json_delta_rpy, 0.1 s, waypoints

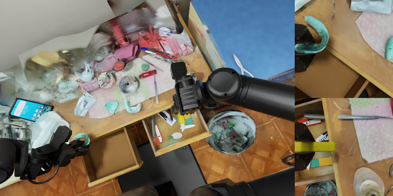R 232 -284 60, -6 14 -99, -20 -97 -13, 22. L 246 181 42, 7 -8 -99, -81 -59 -1, 22. Camera 178 -237 769, 22 9 -97, -36 -92 -16

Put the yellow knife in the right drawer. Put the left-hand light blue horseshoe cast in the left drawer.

{"right": {"position": {"x": -2.5, "y": -0.2, "z": 4.1}, "rotation": {"roll": -0.9, "pitch": -1.4, "yaw": 7.2}, "grip": 0.00}, "left": {"position": {"x": -19.9, "y": -0.3, "z": -2.5}, "rotation": {"roll": -0.1, "pitch": 0.2, "yaw": -0.6}, "grip": 0.00}}
